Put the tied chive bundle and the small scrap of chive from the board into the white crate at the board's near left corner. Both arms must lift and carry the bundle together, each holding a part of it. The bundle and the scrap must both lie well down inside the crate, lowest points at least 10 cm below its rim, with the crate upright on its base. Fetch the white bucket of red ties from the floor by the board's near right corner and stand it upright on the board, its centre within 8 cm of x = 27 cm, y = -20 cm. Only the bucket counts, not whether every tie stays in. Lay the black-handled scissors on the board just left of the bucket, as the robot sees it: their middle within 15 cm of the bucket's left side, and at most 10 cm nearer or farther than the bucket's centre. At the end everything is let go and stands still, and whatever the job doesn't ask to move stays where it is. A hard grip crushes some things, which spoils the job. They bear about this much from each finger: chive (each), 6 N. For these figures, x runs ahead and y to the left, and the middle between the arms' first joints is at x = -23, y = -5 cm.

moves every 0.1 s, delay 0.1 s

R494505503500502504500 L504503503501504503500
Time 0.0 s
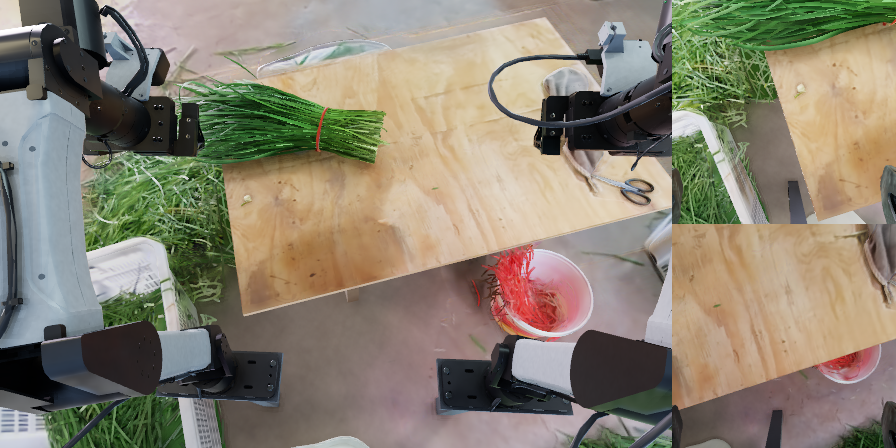C562 R573607344504589546600498496098 L429609345499590543600502498098

R487510506501504508500 L508506507502507505500
R478517511502508515500 L514511512504513509500
R469519516504509520500 L517512516507517512500
R465517519506511523500 L518510518510519515500
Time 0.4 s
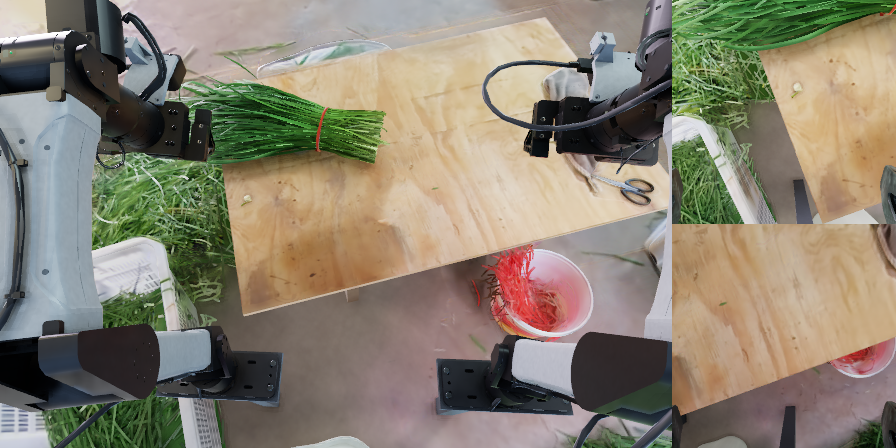C562 R569614345498590543599507490098 L433614347499591542599506488098

R463515521507512524500 L517507520512520516500
R463513522507513524500 L516505522513520516500
R463513523508514525500 L516504524513520516500
R463512524508514525500 L517505524512521516500
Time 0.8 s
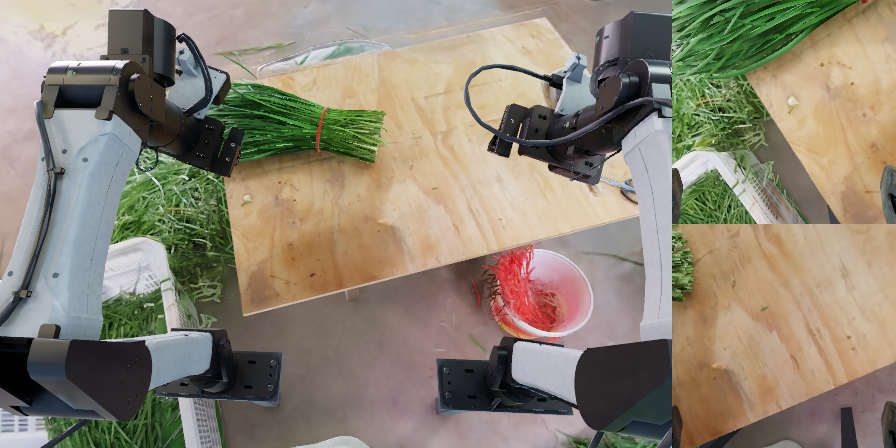C562 R560623349484588545593528478098 L441620353497588547592521467098

R463512524508514526500 L517505524513521516500
R463510525508514526500 L517505524513521516500
R464509526508514526500 L518506524513521516500
R464508527509514526500 L519504525513522516500
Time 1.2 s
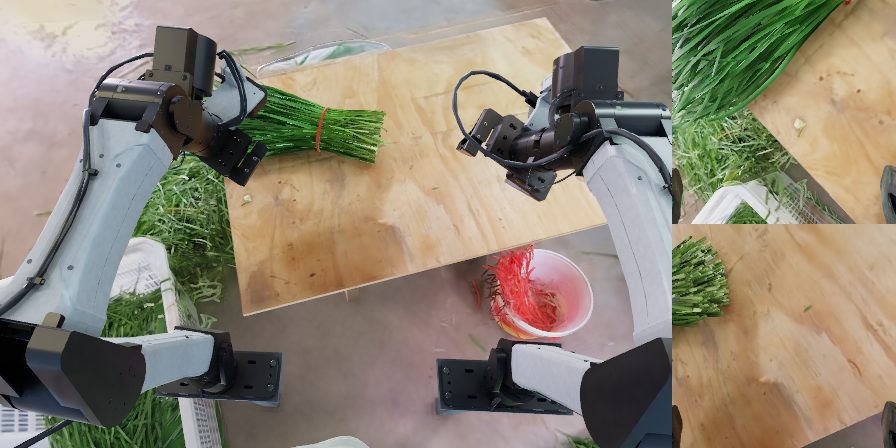C562 R550633353472582549580548465098 L448625359496584554579536449098

R464507527509514526500 L519504525513522516500
R464506527510513526500 L520506526512522516500
R464504528510513526500 L520509526511521516500
R464502529511514526500 L521511527510521516500
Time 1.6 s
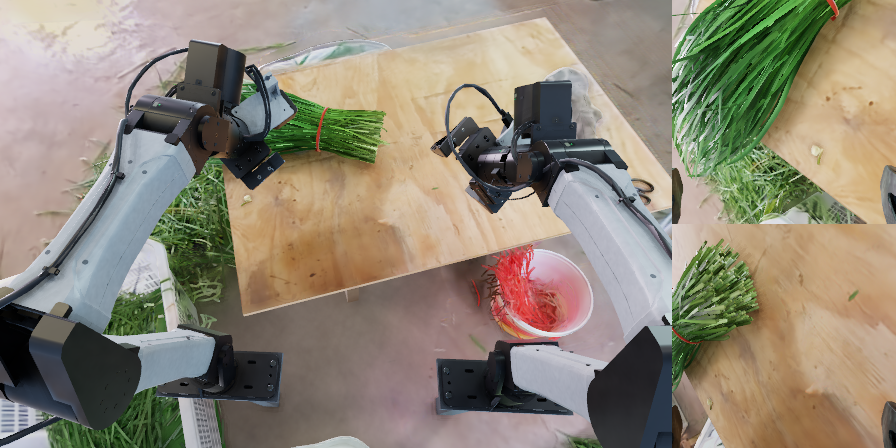C562 R540643357461574555562565456098 L455628364498579561559550437098

R464502530511514526500 L522510526511522516500
R464503530510514526500 L522509526511522515500
R466505531509515526500 L523509526511522515500
R468505531509515526500 L523509526511522515500
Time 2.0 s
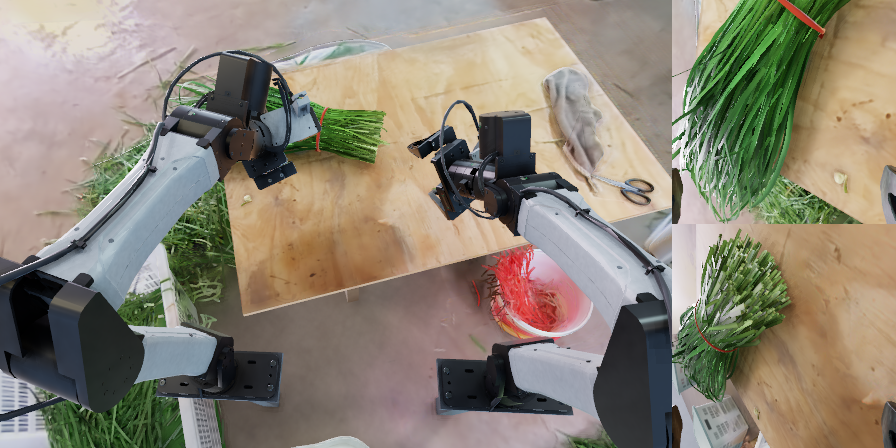C562 R527652362452562562537579450098 L463634371501575566533562429098

R469503532510516526500 L524510525511523515500
R470502532511515525500 L524510525511523515500
R471500532511515524500 L525510525511523515500
R475501534511512521500 L525512525511522514500
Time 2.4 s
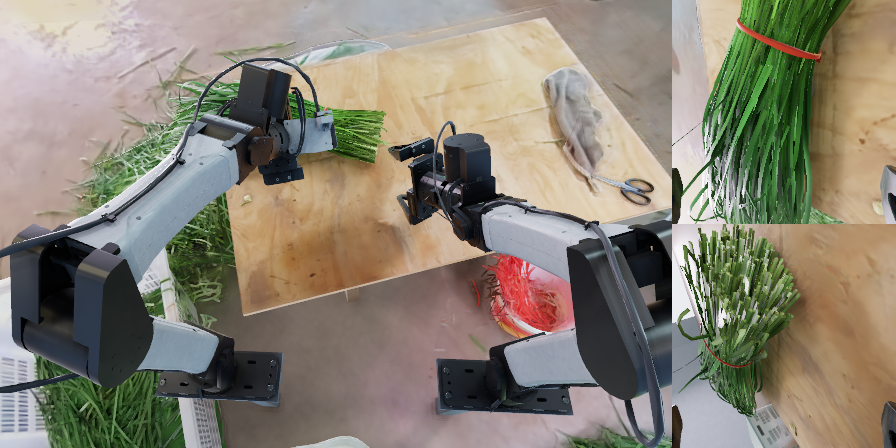C562 R518660367449553568516583447098 L469639376505571570510569429098

R479501535511510517500 L523515525510520513500
R487494528511507512500 L516509519508514509500
R489492526510505508500 L513512518507511505500
R489488527511503506500 L512513516506508503500
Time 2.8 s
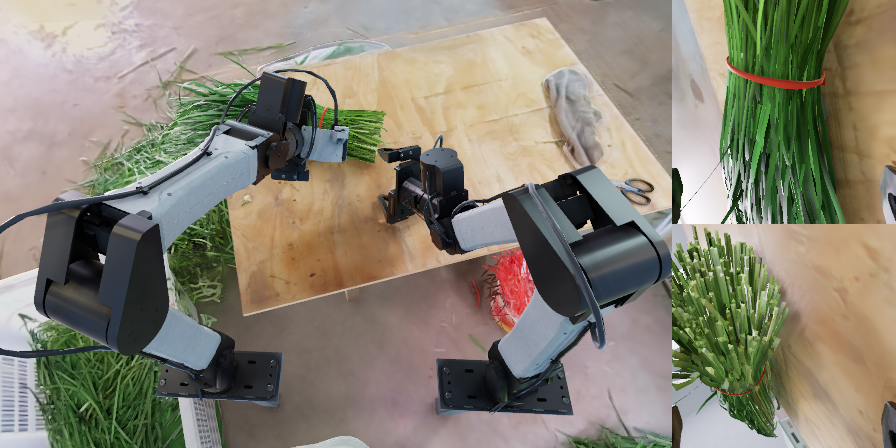C562 R514668373450546573503585448098 L474644382508568573492573432098

R489494528509502505500 L511517516504507502500
R491495520507501503500 L509513512503505501500
R493491513506501502500 L508509511503504500500
R495489509506500502500 L507507510503503499500
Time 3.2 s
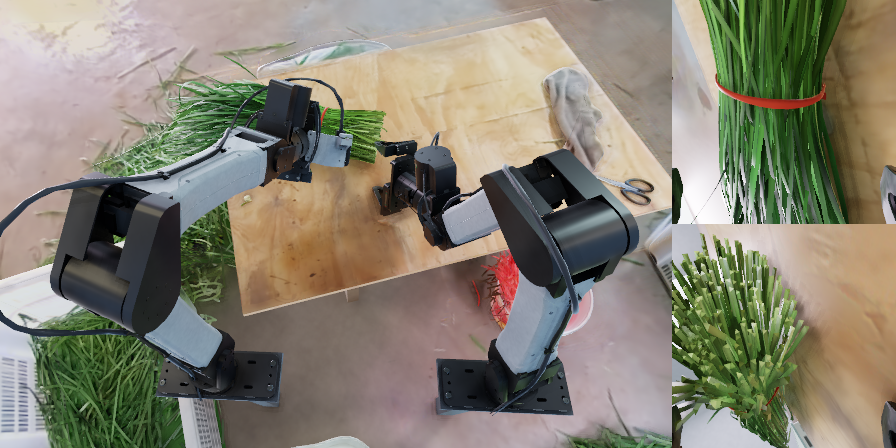C562 R512669378450543575499587450098 L475650385508568573487574434098

R494490508505500501500 L506509510503503498500
R495491507505500501500 L505510508502502498500
R495491507504500501500 L505509506501502499500
R496493505504500501500 L505508507
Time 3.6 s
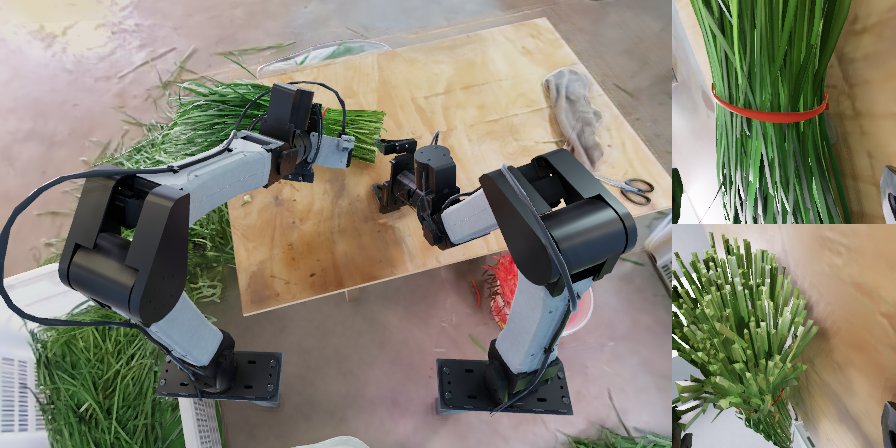C562 R512667379449540577499588453098 L476653387509567574486574434098

R497495503 L504508507
R499498501 L504508507
L504505506
L503503504
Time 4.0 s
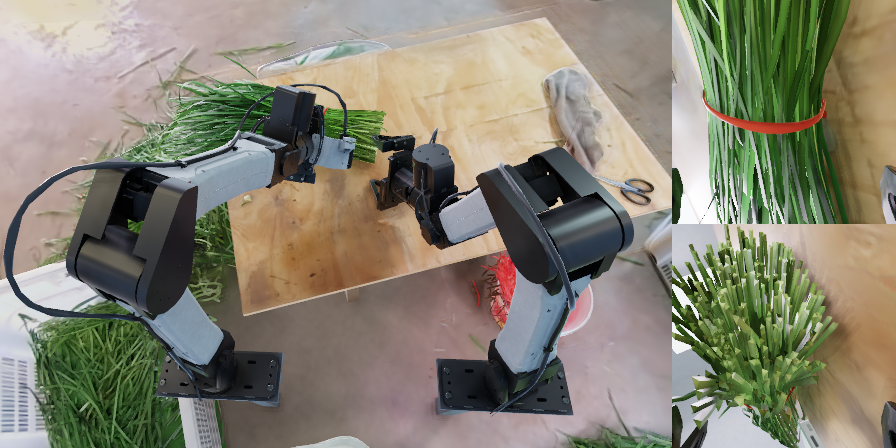C562 R511666380449538577498589455098 L477655388509567574486574434098

L503501503
L502501503
L502501503
L502501502
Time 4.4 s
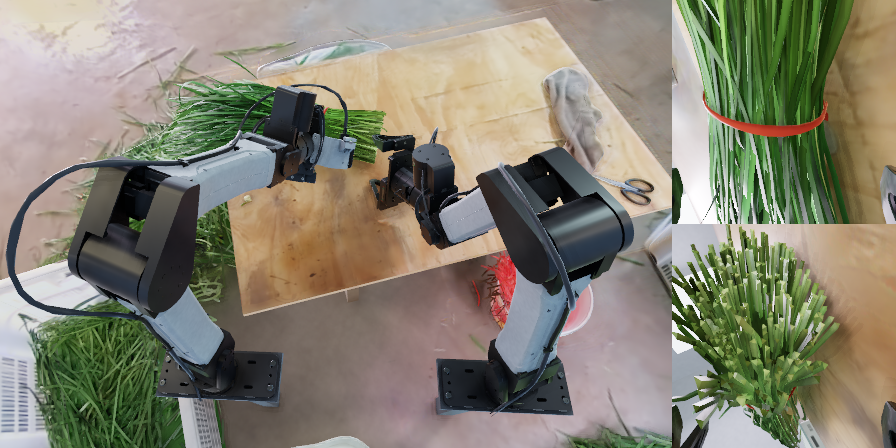C562 R511666380449538577498589455098 L477655388510566574486575435098

L502502502
L501502501
hold
hold
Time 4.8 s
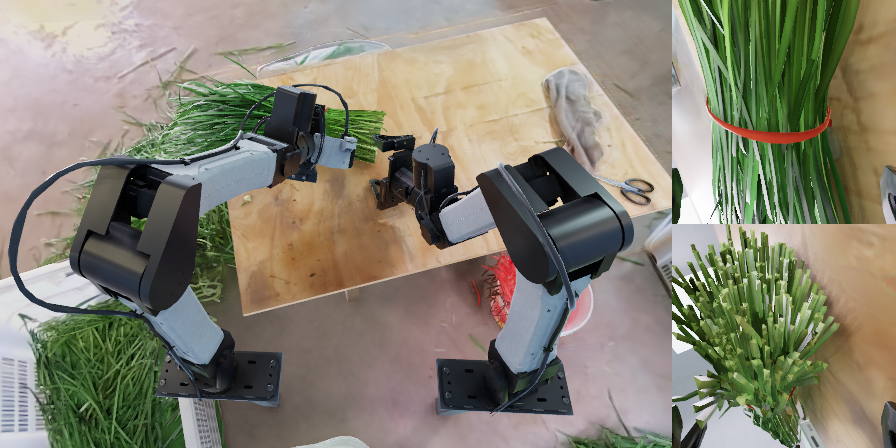C562 R511666380449538577498589455098 L478655388511566574486575435098

hold
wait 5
R499501506500501500500 L501501507500502500500
R498500512500502500500 L503502514
R497501517 L504503518500503500500
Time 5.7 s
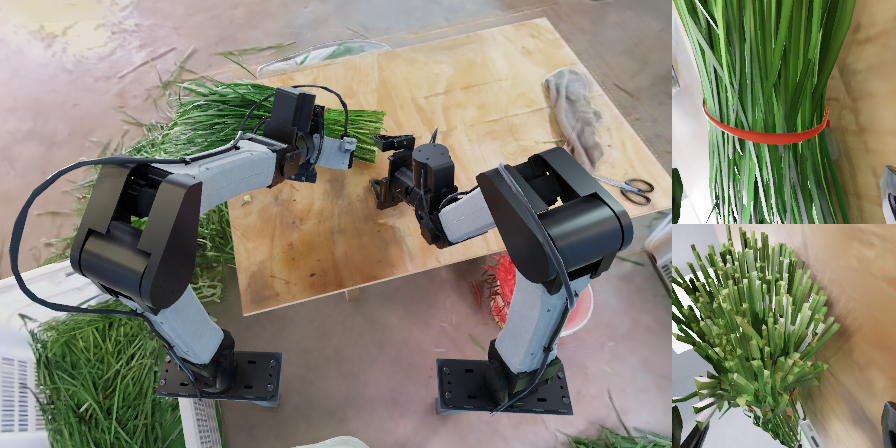C562 R511666381450538578498589455098 L477657389511567573485574434098

R496502517499502500500 L507499520502503499500
R497505515 L508495519503502498500
R497507513497502499500 L507495518504502498500
R497508512497501499500 L507496518504501498500
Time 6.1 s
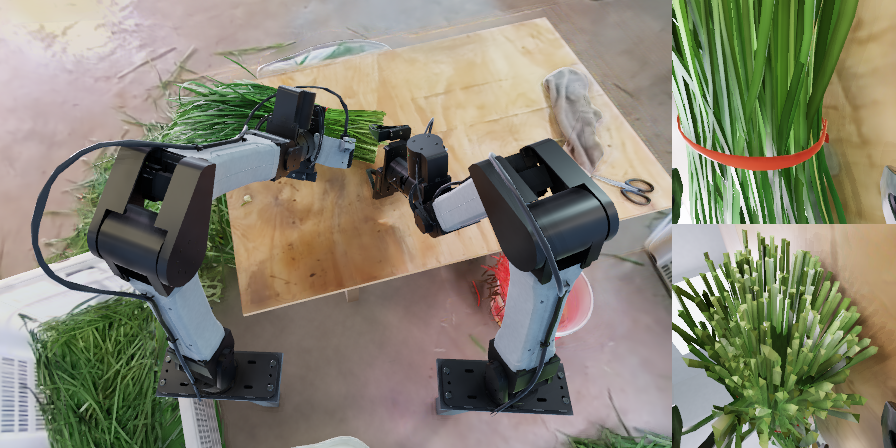C562 R509665387450536579497590457098 L478661393512568572484573434098

R496509512 L506498518503501499500
R496509512 L506497519503501499500
R496509512 L506497519504501499500
R496508512 L506497519504500498500
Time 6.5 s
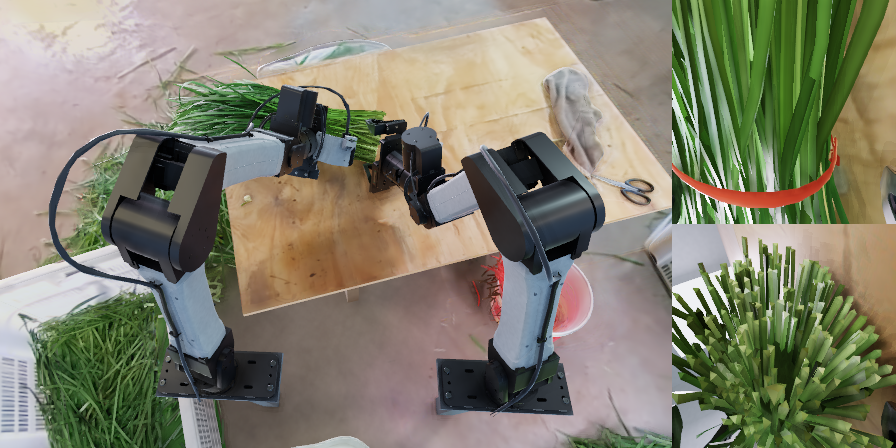C562 R508667391451537579497590456098 L478664397512568572484573434098

R495508513 L506498519503500498500
R496507512 L506499518503500498500
R496506511 L505499516
R497505509 L504499513
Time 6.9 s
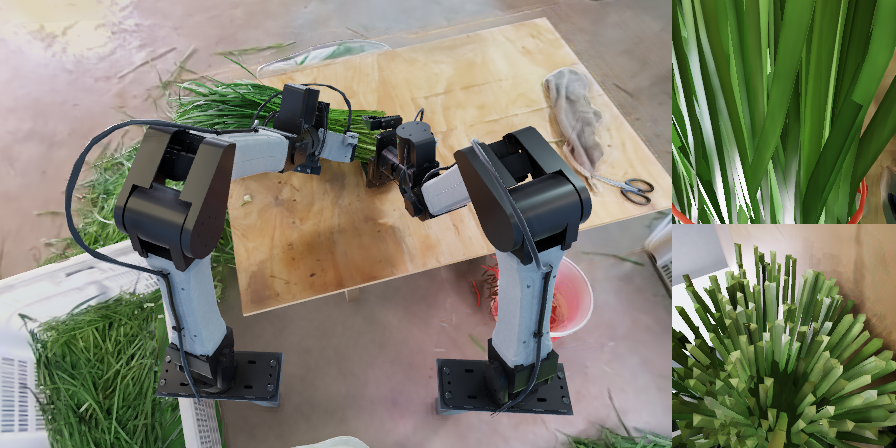C562 R506668395451538579497589455098 L479666401513567573484574435098

R498504506 L504500512
R499503503 L504501511
R499502503 L503502511
R499502502 L503501509
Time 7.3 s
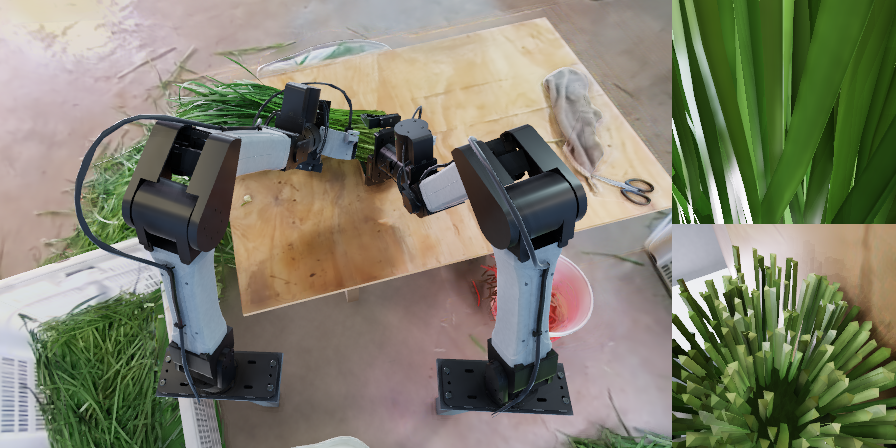C562 R506669396451538578497589455098 L480667403513566574485575436098

R499502502 L502500507
R499502502 L502498505
R499502502 L502498504
R500502502 L502498503
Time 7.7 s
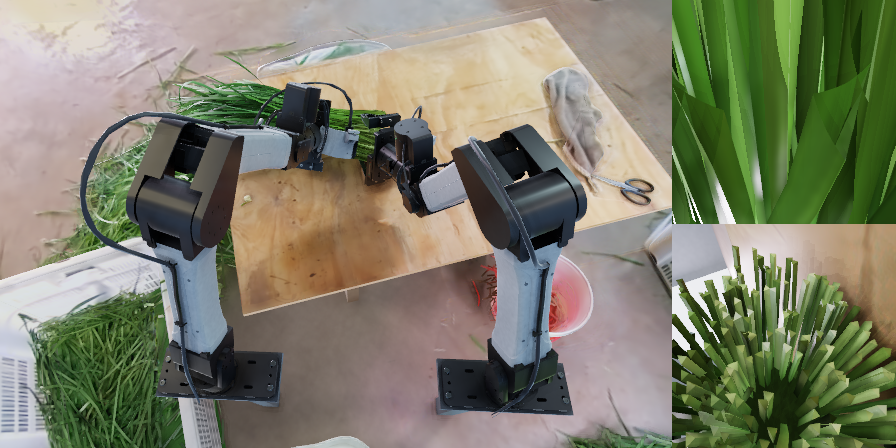C562 R506669397451538578497589455098 L480668404513566574485575436098

R500502501 L502497503
R500502500 L502497502
R500502499 L502498502
R500502499
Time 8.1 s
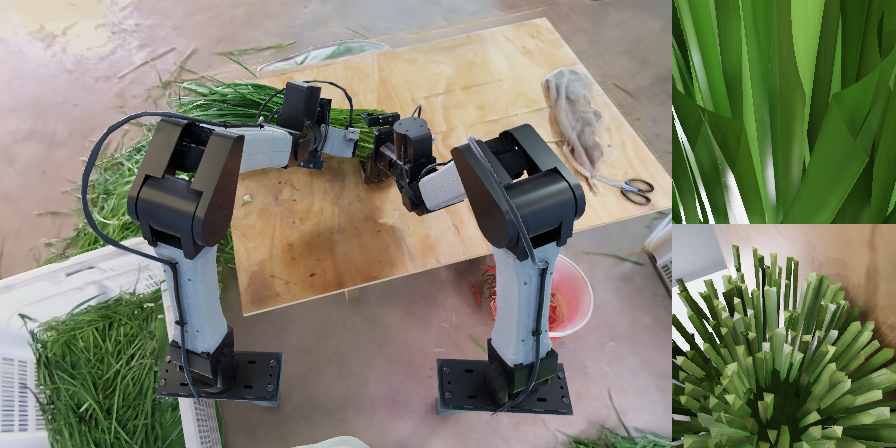C562 R505669397451538578497589455098 L480667405513565574485576436098

R500502499
R500502499
R500502499
R500502499
R500502499
R500502499500500500462 L500500499500500500462
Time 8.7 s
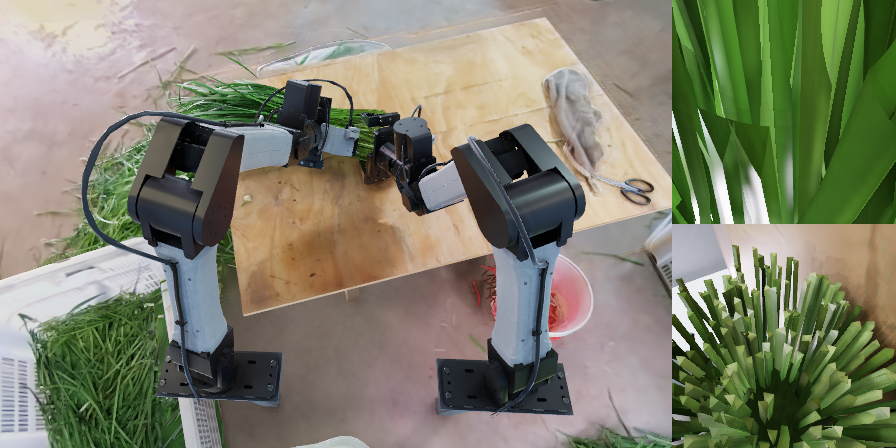C562 R505669397451539578497589454093 L480667405513566574485575436096

R501502499500500500462 L500500499500500500461
R501498500501500500472 L500499500500500500467
R501498500501500500472 L500499500500500500468
R501498500501500500472 L500499500500500500468
R500488500 L499489500
R499478499501500501490 L498478499501500501490
R498467499 L497466498
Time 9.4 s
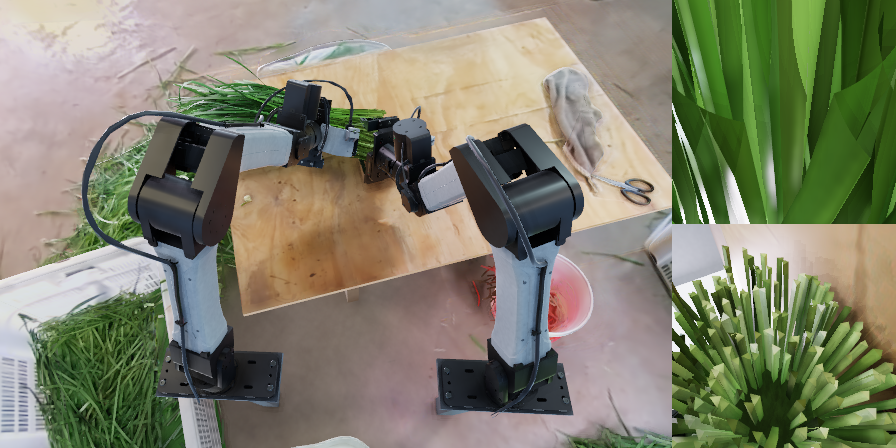C562 R505670397451539578497589454088 L480667405513566574485575435093

R497455498501499502490 L496454498501499502490
R496444499503499502490 L495443497502499502490
R496433500506498502490 L495431498505498502490
R494425502509497503490 L494422500508497502490
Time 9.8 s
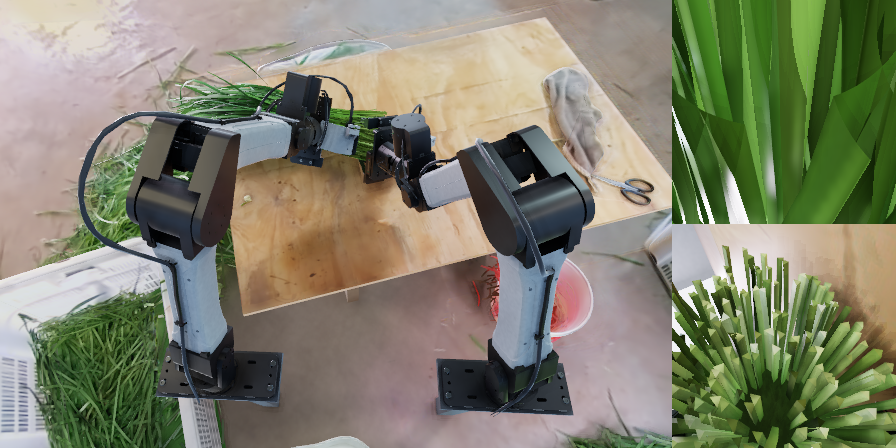C562 R506668394453546575496584446088 L480666403514573567484569429093

R493430505511497503490 L493425503511497502490
R493434509514497504490 L492429507514497503490
R492426511517497505490 L490419509516497504490
R492427512518497505490 L491419510517497504490
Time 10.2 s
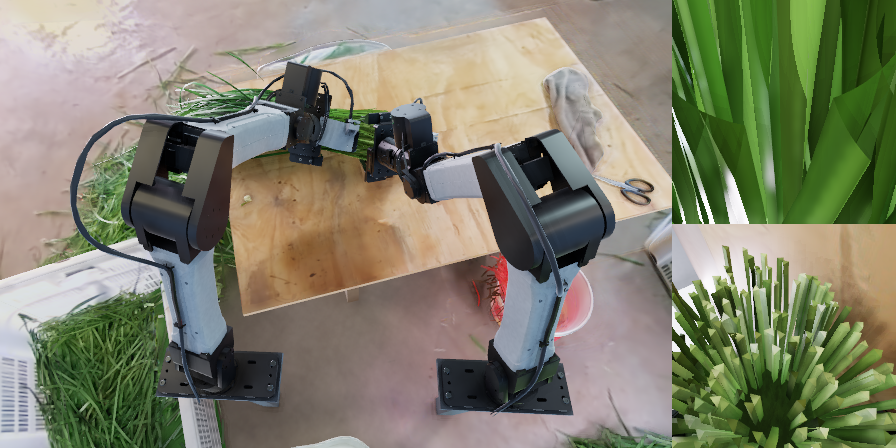C562 R506665392453552571497580440088 L480664401515577562485564424093

R492428512518497505490 L491420511518497504490
R492429514520498505490 L491421513519498504490
R493430515521498505490 L491422514520498504490
R493430515521498505490 L492422515521498504490
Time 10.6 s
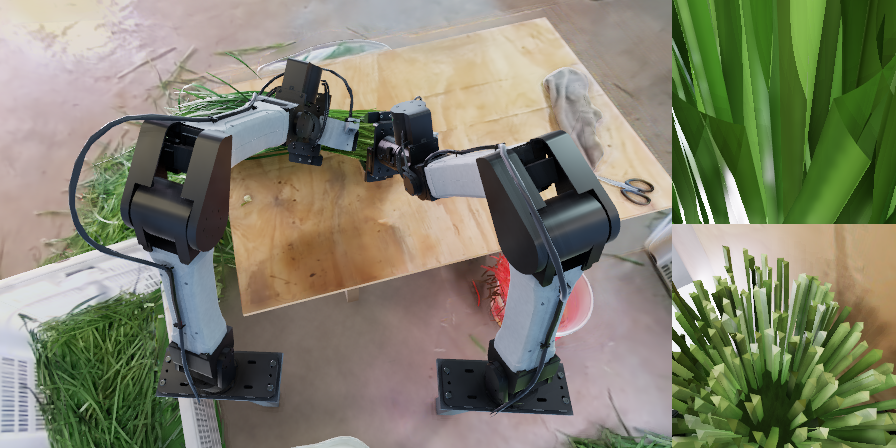C562 R506665391452553570498579439088 L480664400514578560485562423093

R493430516522498505490 L493422515521498504490
R493432516522498505490 L491423516521498504490
R493434517522499505490 L491425517522498504490
R494442516520499505490 L492432517521499505490
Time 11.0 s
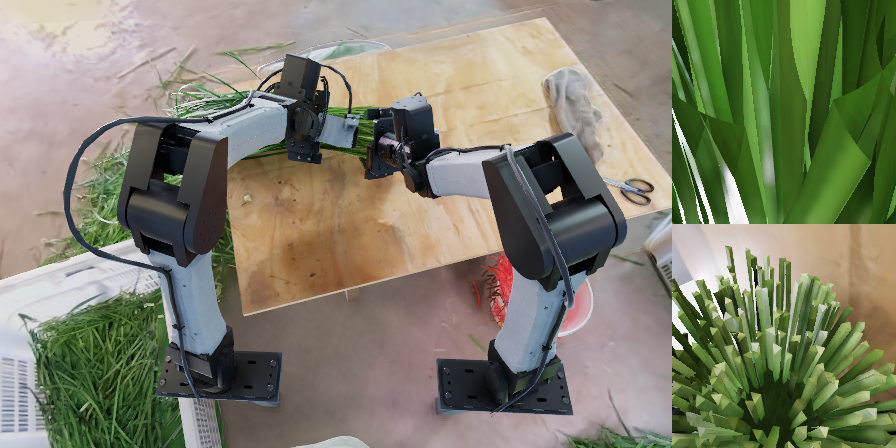C562 R505657393451549572499582443087 L479656401514576563488565425093

R495455513516499505490 L493445515518500505490
R496471510512500505490 L495462511514500505490
R497485507508500504490 L497479508510501505490
R499496504504501503490 L500491505506501503490
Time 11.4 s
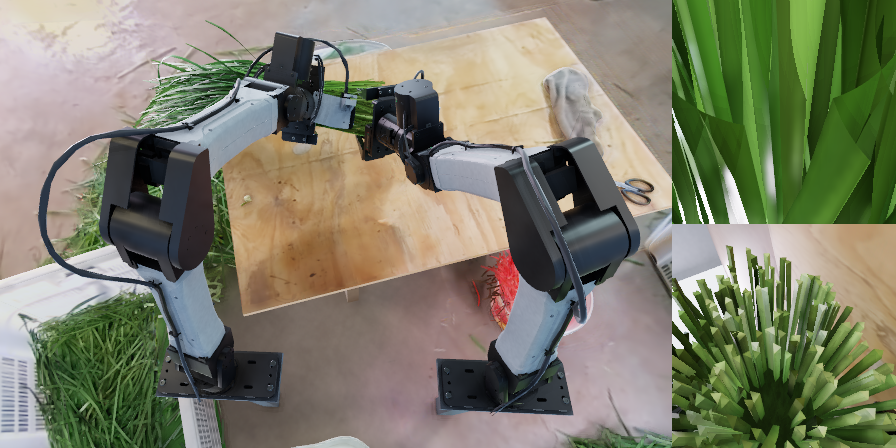C562 R503647395449538577497589454087 L478644403511568572486573433093

R501501502 L501498504503502502490
R501504501 L502501503502501502490
R501504501 L501502502
R501505501 L501502502
